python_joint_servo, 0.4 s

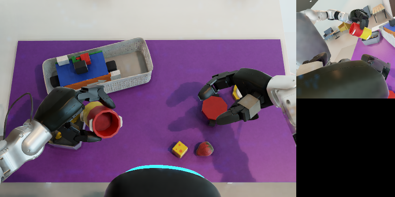R joints -42 -50 32 10 34 49 45, 282 -85 159, -45 89 -5, 78 37 -51, 70, tips -33 40 137, -36 122 128, -56 41 57. L joints -11 80 -44 -14 -18 -17 16, 242 123 141, -7 -78 -63, 90 -32 30, 54, tips 7 52 133, 7 116 137, 44 42 57. Camera 13 6 855, 37 4 -93, 8 -100 -1
right.servo_j([-0.741, -0.879, 0.558, 0.167, 0.601, 0.861, 0.793])
right.gripper.move(0.070)
right.move_thumb(-0.033, 0.040, 0.137)
right.move_index(-0.036, 0.122, 0.128)
right.move_middle(-0.056, 0.041, 0.057)
left.servo_j([-0.193, 1.392, -0.774, -0.240, -0.307, -0.300, 0.280])
left.gripper.move(0.054)
left.move_thumb(0.007, 0.052, 0.133)
left.move_index(0.007, 0.116, 0.137)
left.move_middle(0.044, 0.042, 0.057)

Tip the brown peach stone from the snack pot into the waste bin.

right.servo_j([-0.738, -0.879, 0.549, 0.166, 0.597, 0.860, 0.790])
right.gripper.move(0.076)
right.move_index(-0.035, 0.121, 0.128)
left.servo_j([-0.194, 0.954, -0.826, -0.369, -0.532, 0.151, 0.605])
left.gripper.move(0.011)
